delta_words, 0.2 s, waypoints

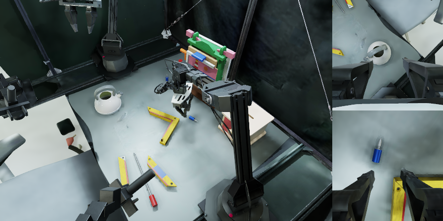R 84 741 625, 13 97 -19, -40 -12 -91, 38. L -322 432 782, -9 88 -47, -98 1 20, 48. Camera 794, -1 76 65, 100 1 0

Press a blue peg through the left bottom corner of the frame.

R right 4 down 1 away 5 tipaway 1 cw 5 tipright 2 close 1 L right 0 tipaway 0 close 1
